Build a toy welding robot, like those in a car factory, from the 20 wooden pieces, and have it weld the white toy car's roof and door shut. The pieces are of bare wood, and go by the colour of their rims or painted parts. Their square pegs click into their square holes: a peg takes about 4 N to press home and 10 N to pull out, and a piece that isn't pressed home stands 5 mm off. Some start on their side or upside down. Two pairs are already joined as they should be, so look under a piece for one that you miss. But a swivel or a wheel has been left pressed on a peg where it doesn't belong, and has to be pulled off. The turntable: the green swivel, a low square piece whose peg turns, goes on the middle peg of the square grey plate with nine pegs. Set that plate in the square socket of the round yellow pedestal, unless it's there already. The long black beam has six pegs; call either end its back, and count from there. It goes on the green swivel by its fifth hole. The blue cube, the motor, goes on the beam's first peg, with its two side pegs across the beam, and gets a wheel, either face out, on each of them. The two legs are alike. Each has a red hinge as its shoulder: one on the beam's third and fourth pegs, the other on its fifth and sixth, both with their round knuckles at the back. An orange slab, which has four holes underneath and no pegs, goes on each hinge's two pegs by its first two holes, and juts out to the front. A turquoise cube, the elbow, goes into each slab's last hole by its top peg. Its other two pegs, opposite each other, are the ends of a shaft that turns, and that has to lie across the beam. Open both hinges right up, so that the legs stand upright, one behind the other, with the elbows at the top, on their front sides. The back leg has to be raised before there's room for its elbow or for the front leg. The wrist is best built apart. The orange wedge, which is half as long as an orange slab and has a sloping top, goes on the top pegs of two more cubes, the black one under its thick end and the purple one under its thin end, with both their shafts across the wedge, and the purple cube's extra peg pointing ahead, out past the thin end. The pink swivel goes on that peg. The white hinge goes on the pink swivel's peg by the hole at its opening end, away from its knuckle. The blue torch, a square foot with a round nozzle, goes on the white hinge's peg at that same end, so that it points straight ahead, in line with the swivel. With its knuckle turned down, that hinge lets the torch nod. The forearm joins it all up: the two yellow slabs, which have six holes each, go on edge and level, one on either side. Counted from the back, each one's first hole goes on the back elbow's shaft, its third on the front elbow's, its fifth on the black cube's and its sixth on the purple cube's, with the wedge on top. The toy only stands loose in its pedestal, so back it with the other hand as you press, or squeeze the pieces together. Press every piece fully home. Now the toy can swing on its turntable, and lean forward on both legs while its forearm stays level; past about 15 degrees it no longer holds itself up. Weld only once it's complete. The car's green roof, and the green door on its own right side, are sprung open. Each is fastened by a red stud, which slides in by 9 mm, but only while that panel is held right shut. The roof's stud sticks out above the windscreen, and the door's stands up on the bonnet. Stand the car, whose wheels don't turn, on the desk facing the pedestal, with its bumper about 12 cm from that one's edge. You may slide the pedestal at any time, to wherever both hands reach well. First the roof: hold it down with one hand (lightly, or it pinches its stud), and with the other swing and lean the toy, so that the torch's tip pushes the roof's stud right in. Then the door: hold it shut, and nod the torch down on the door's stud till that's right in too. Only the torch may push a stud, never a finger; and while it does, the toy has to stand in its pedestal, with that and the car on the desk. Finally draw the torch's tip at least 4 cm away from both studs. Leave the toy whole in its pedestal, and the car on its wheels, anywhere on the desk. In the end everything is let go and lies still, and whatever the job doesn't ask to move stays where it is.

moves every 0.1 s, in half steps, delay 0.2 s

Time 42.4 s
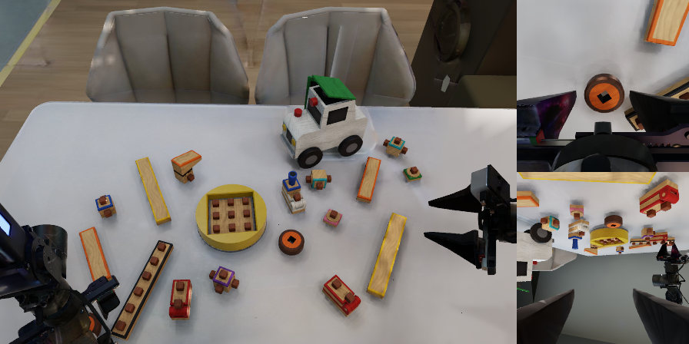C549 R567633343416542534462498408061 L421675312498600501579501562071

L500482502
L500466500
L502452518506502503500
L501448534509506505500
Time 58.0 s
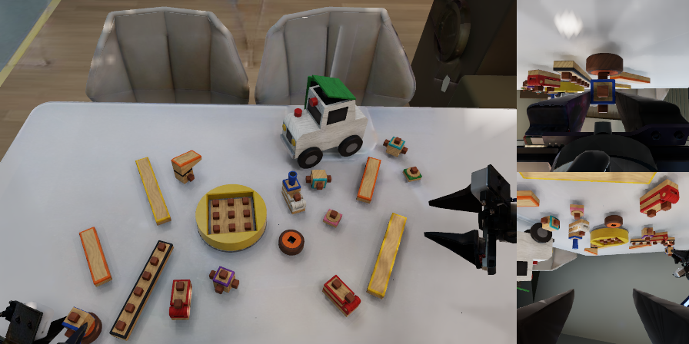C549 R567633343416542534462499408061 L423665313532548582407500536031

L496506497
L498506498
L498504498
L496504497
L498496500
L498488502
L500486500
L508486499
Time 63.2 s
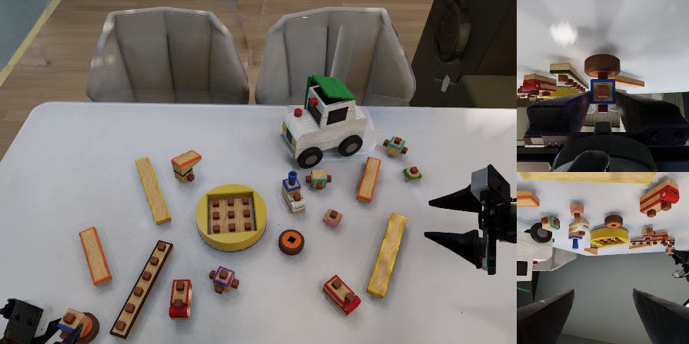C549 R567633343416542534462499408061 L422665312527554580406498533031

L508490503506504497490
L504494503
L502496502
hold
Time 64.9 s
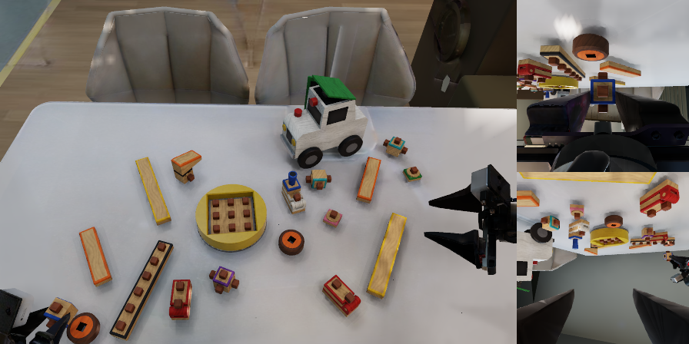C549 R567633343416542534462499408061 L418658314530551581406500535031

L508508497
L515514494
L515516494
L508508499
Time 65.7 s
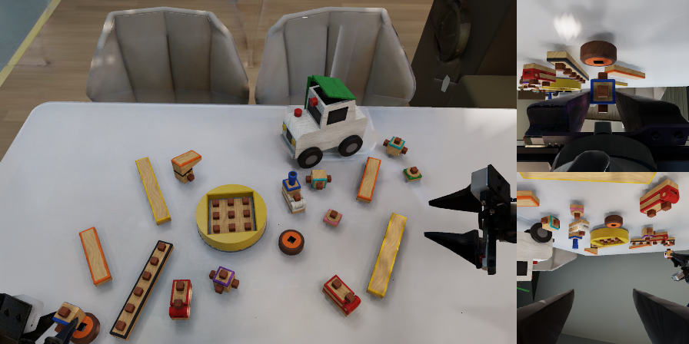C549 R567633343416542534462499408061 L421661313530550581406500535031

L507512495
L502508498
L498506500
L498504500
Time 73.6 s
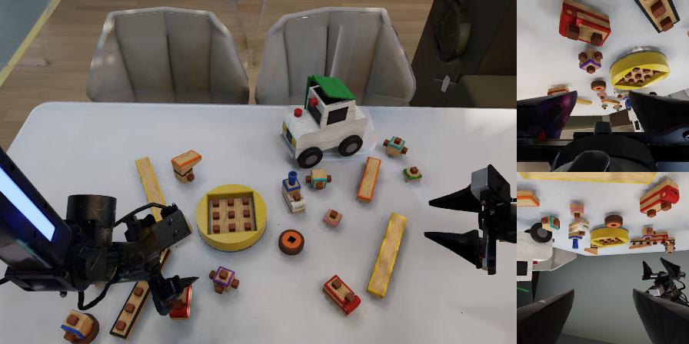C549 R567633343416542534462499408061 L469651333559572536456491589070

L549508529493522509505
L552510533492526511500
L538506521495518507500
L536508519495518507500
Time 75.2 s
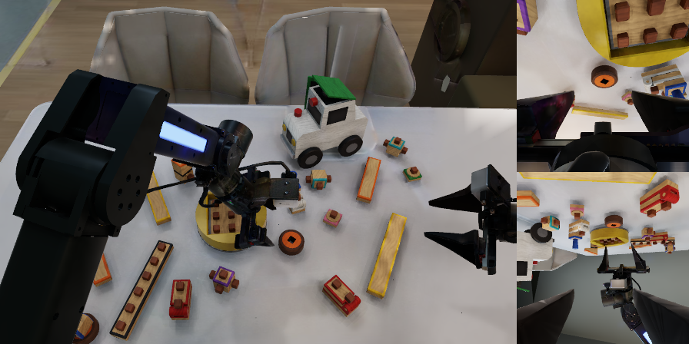C549 R567633343416542534462499408061 L505660355552586497509498600077

L518518502497506504500
L508512501
L506512499
L506514501
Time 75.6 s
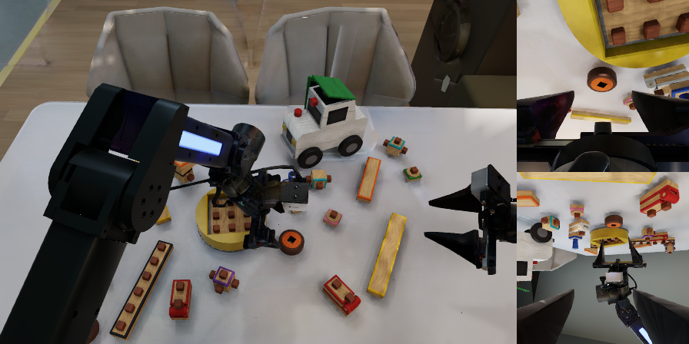C549 R567633343416542534462499408061 L509664356550586494513499599077

L510516499
L510514501
L510514503
L508510503
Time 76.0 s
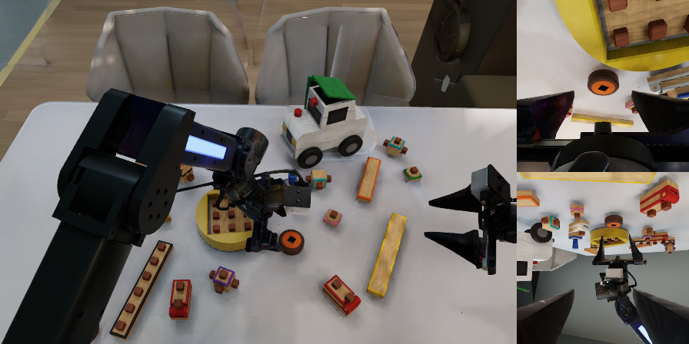C549 R567633343416542534462499408061 L509666355549587493514500599077

L504506503
L504502503
hold
hold
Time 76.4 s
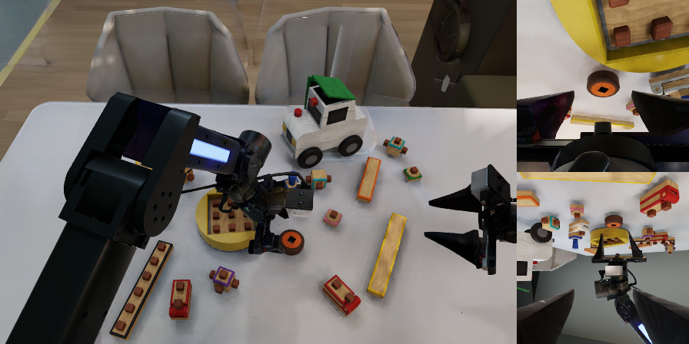C549 R567633343416542534462499408061 L511668355549587493514500599077

L506510501
L510520497
L507516495
L508514497
L508514501
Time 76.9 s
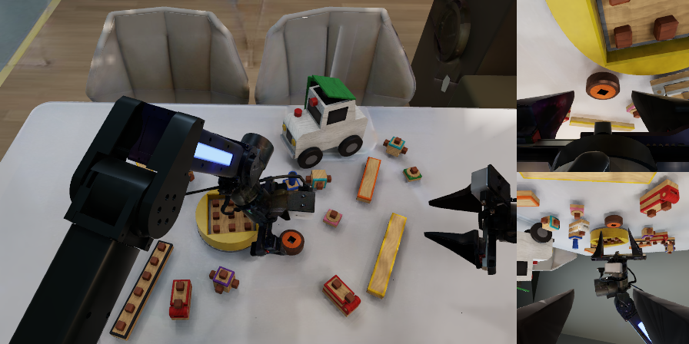C549 R567633343416542534462499408061 L512670355549587493514500599077

L508516499
L508514499
L506510501
L506510501
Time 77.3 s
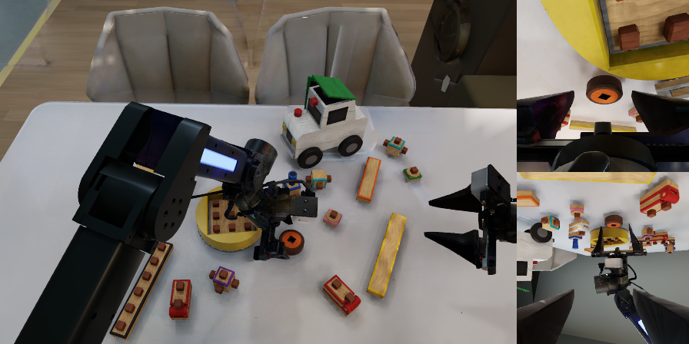C549 R567633343416542534462499408061 L513673354549587493514500599077

L508512501
L506508501
L504504501500502500460
L502500502500502500460
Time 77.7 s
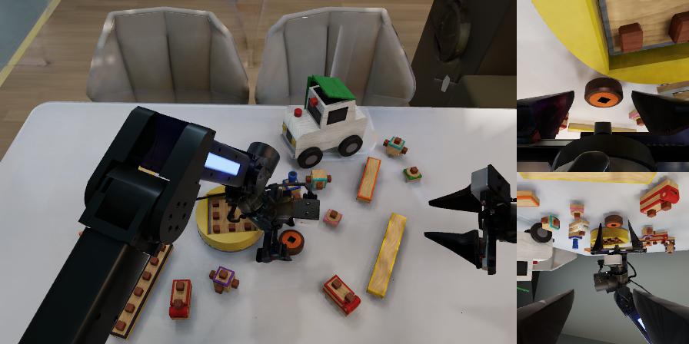C549 R567633343416542534462499408061 L514675354549587493514500599077

L500500500500502500460
L498502498498500500460
L498502498498500500460
L500500498500500500460
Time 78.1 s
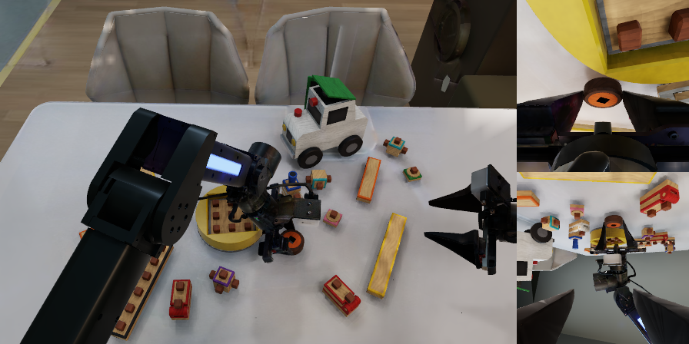C549 R567633343416542534462499408061 L515675355549587493514500599051

hold
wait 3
L498486498
L498470500
L479454493
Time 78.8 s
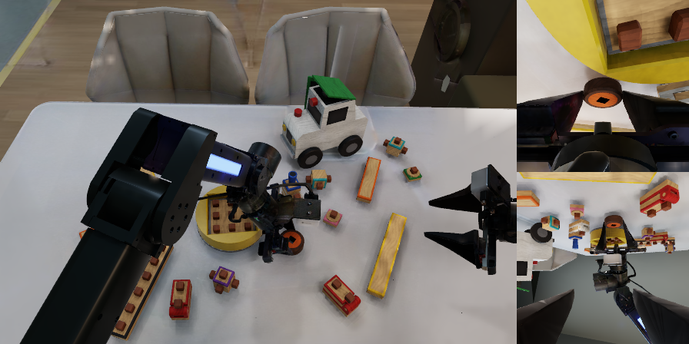C549 R567633343416542534462499408061 L514675354549587493514500599051

L459444486
L444452480
L438462480
L441468476
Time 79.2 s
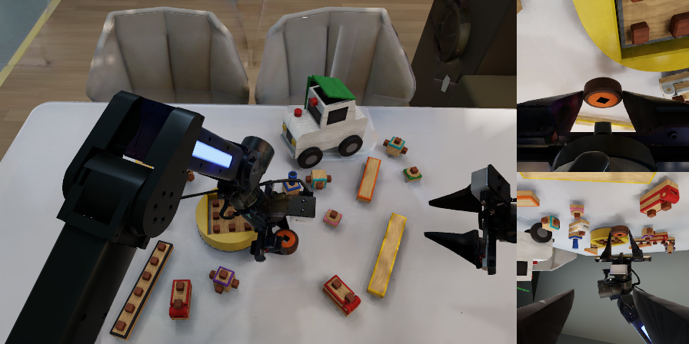C549 R567633343416542534462499408061 L509668351548587492514501599051

L441470476503498496490
L440470478503496496490
L438472478503494496490
L439474476502492498490
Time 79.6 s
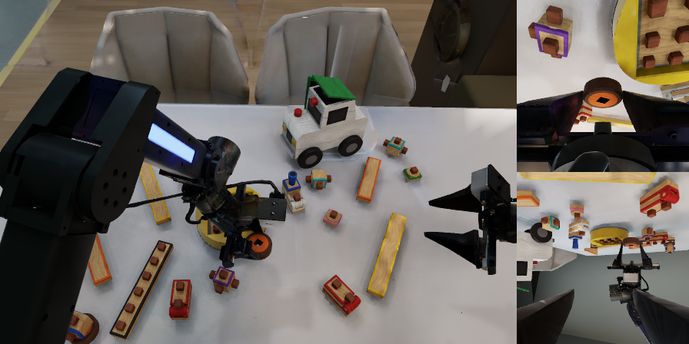C549 R567633343416542534462499408061 L496662345548587493512501599051

L436476477502490498490
L438476478504490499490
L436478477504492497490
L436478477504492497490
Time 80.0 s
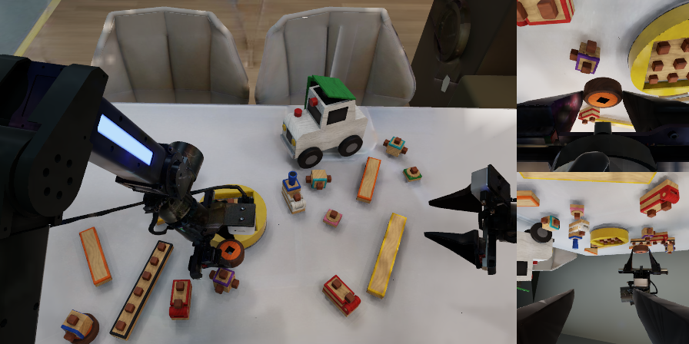C549 R567633343416542534462499408061 L484659339548587496506502600051

L435480475502490498490
L437480475502490498490
L437482473502490498490
L437482473502492498490
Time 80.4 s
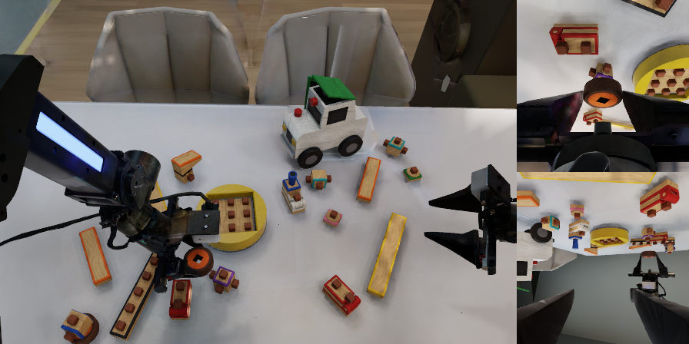C549 R567633343416542534462499408061 L470656334549587500498501600051

L435482473502492498490
L435482471502492498490
L436484469500492498490
L436486469501492496490
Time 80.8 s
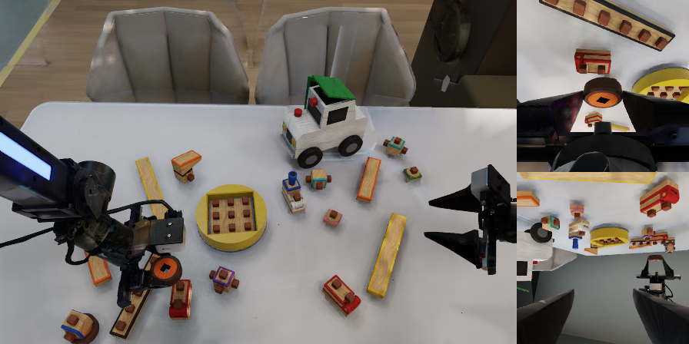C549 R567633343416542534462499408061 L457653328548588504491500600051

L436488467501490496490
L436488465500490498490
L462490479
L462492479
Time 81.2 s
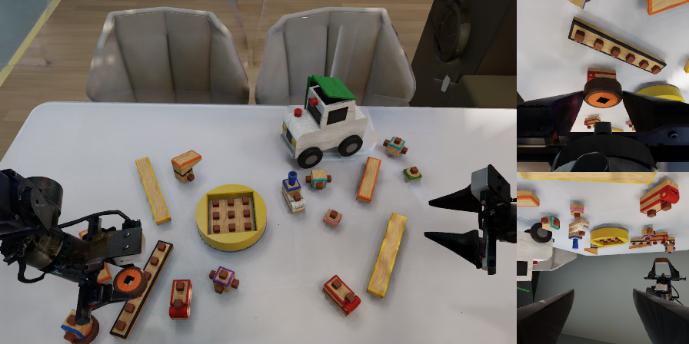C549 R567633343416542534462499408061 L444651322548587508484501599051

L449494473
L432494465
L459494478
L464500479
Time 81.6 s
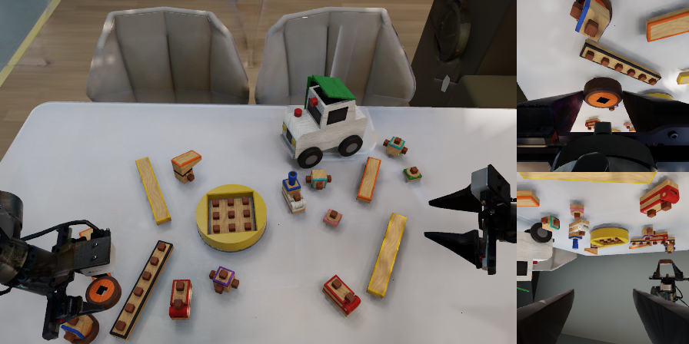C549 R567633343416542534462499408061 L436651318549587509481500598051

L462504479
L457506478
L466504481
L480510487
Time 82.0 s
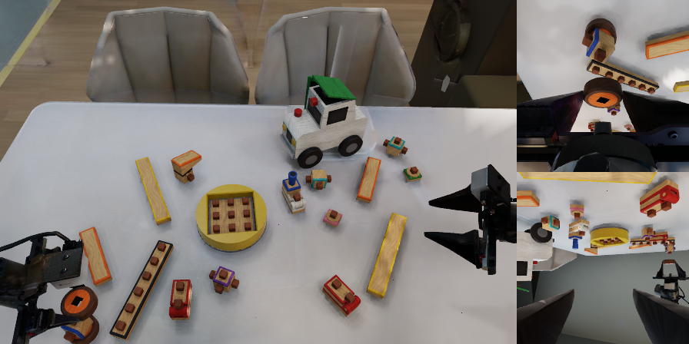C549 R567633343416542534462499408061 L427651314549587509481500598051

L489516492
L492516497
L492512499
L492510499
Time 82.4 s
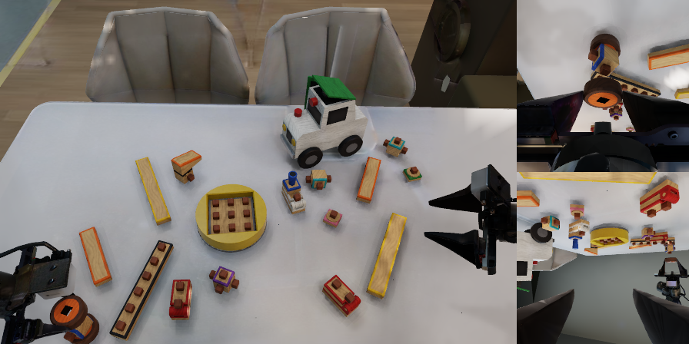C549 R567633343416542534462499408061 L423654312550586508482501598051

L494512501
L496512501
L498512502
L498506502
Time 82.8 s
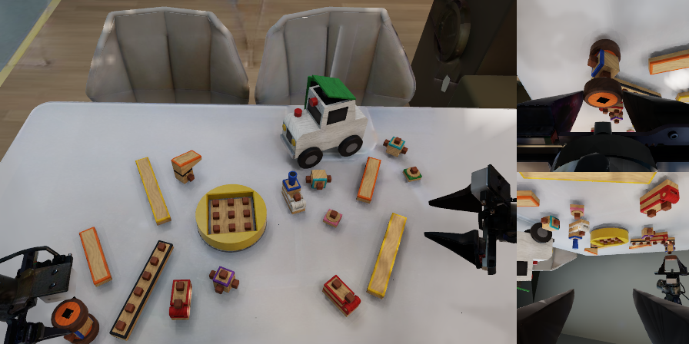C549 R567633343416542534462499408061 L423657311550586509482500598051

hold
hold
hold
hold
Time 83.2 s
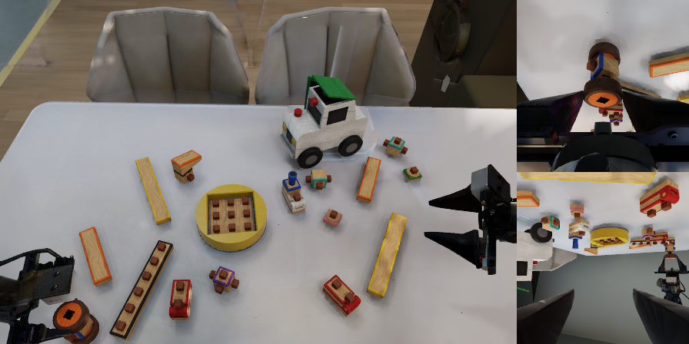C549 R567633343416542534462499408061 L423658312549587509482500598051

hold
hold
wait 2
L500496500
L500494500
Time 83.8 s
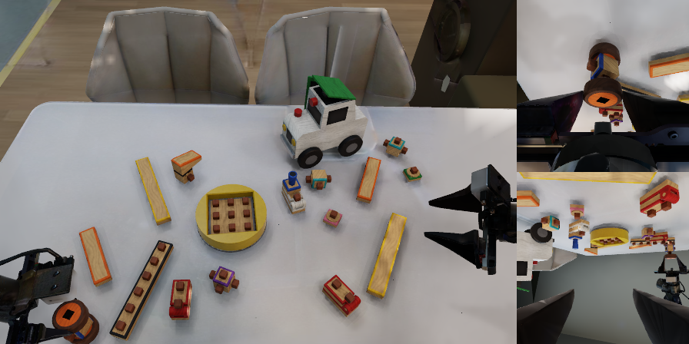C549 R567633343416542534462499408061 L422658312549587508482500598051

L500494498500498498490
L501498496
hold
hold
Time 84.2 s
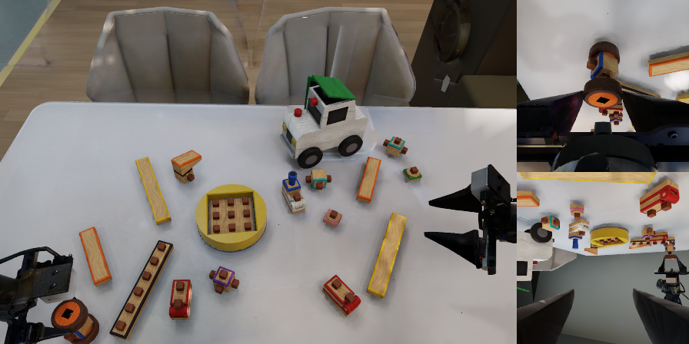C549 R567633343416542534462499408061 L422657312549587509482500598051

hold
hold
hold
hold
hold
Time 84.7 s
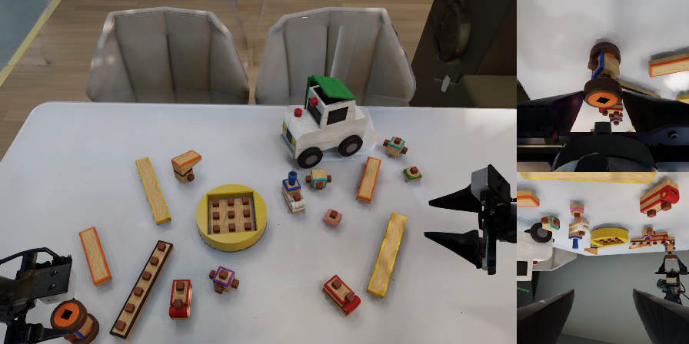C549 R567633343416542534462499408061 L422657311549587509482501598051

hold
hold
L498500500500498498490
L494500499
L496502501
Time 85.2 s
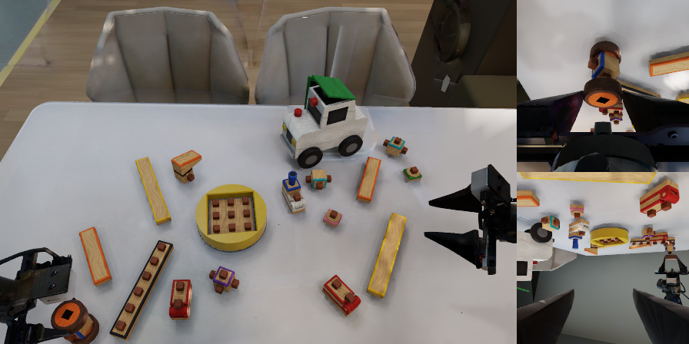C549 R567633343416542534462499408061 L422657311550586509482500598051

L498504502
L496508503
L495510505
L496510503
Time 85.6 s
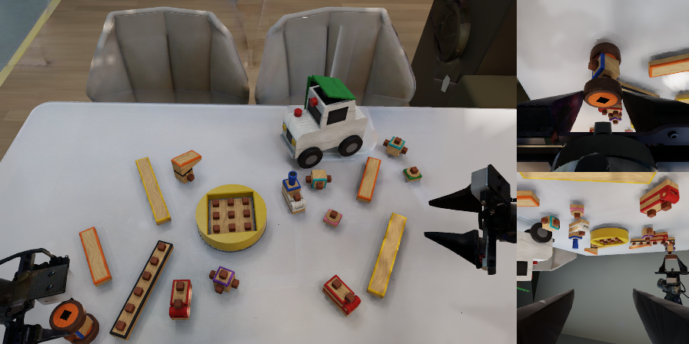C549 R567633343416542534462499408061 L422658311550586509481501598051

L497510504
L497508504
L497504504
L496504503
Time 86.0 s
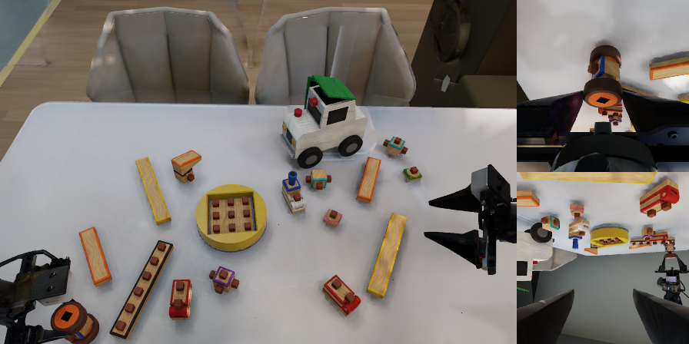C549 R567633343416542534462499408061 L422659311551586509481501598051

L496504503
L496504503
L496504503
L496504503
L496504503
L496504503
L496504501
L496504501
L496504501
L496504501
L496504501
L498500502
L500496502
L500492502
L502486498
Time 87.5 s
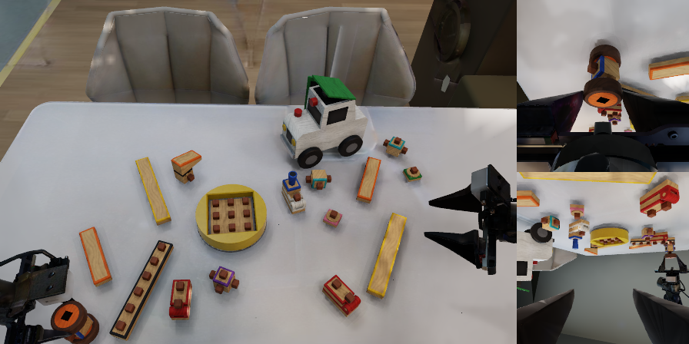C549 R567633343416542534462499408061 L422659312551585510480501598051

L507486493
L512490487
L512494485497498496490
L510494489
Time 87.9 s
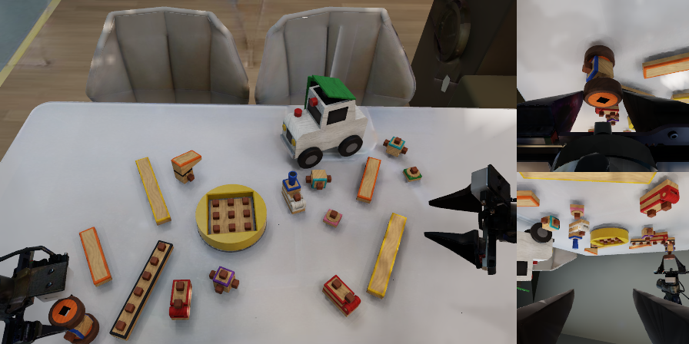C549 R567633343416542534462499408061 L421658313549586511481498598051

L507494495
L506494497
L504494497
L504494497
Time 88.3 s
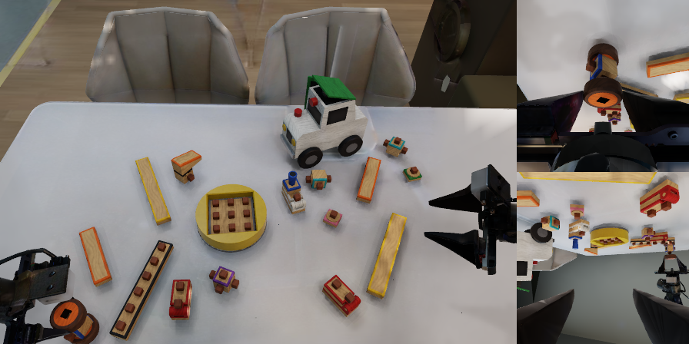C549 R567633343416542534462499408061 L422658312550586511481499598051

L507496495
L506496497
L504498499
hold
hold
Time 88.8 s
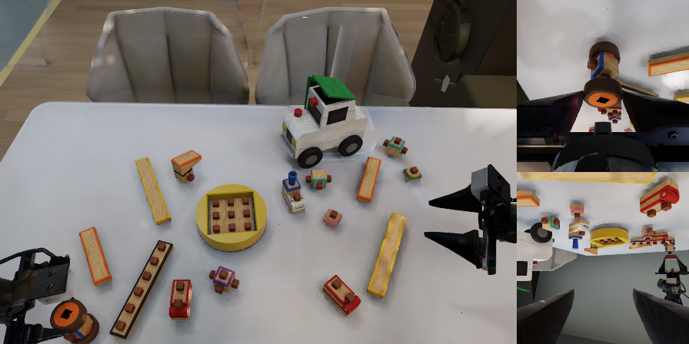C549 R567633343416542534462499408061 L422657311551586510481500598051

hold
L496502499
L494506501
L494510503
L491512505
L494512503
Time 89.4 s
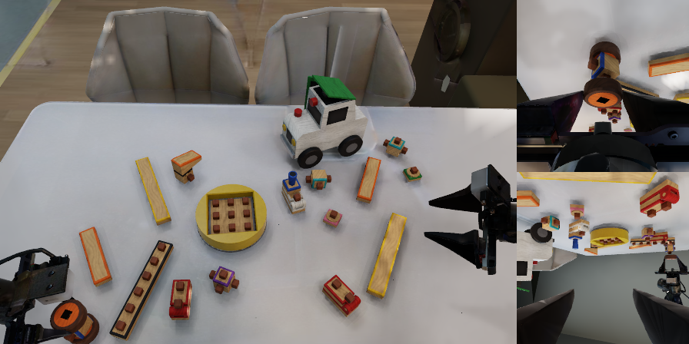C549 R567633343416542534462499408061 L422657311551585510480500598051

L496510503
L497506504
L496506503
L496506501
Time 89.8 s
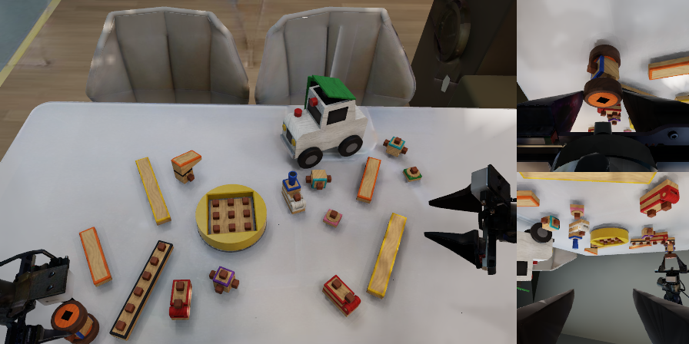C549 R567633343416542534462499408061 L422659311552585510480501598051

L496506501
L496506501
L494506501
L494506501
L496506501
L496506501
L496506499
